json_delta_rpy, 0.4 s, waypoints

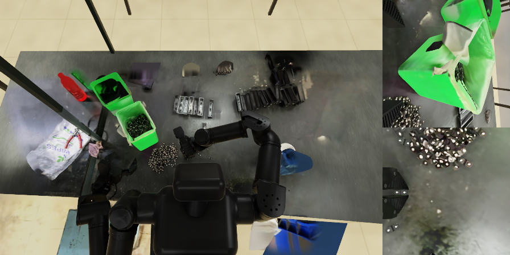R 284 14 14, 0 0 -100, 44 -90 0, 8. L 268 343 137, 79 -22 -58, -28 -96 -1, 108. Camera 0 27 1201, 37 -2 -93, -2 -100 2

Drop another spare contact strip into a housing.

{"right": {"position": {"x": 0.7, "y": 0.9, "z": 28.3}, "rotation": {"roll": 0.1, "pitch": -0.2, "yaw": -0.2}, "grip": 0.00}}
